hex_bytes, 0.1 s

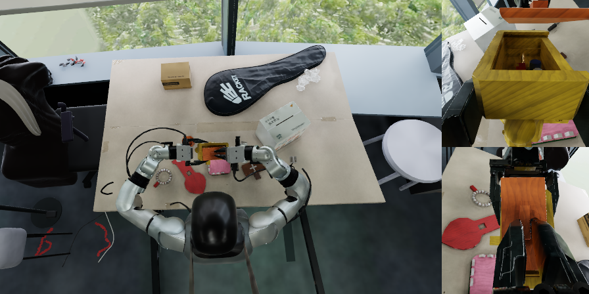R -15 796 257, -92 39 11, -4 -38 92, 8. L -60 838 278, 95 29 13, 2 37 -93, 62. Camera 1039, 0 94 33, 100 0 0

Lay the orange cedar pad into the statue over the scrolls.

7FD7FB801800800800FFF800800800800800800BDC
